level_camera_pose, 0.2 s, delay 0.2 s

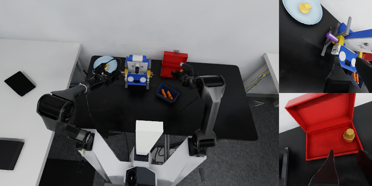R 293 899 623, 2 67 74, 93 26 -27, 45. L -132 782 520, 31 72 62, 80 -55 23, 37. Camera 988, 2 89 46, 100 -2 0
R573725406502567574593526473045 L467696380531572562580445523037

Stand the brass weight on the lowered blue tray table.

R582727410503558582600503494050 L467691375526563573592462500043
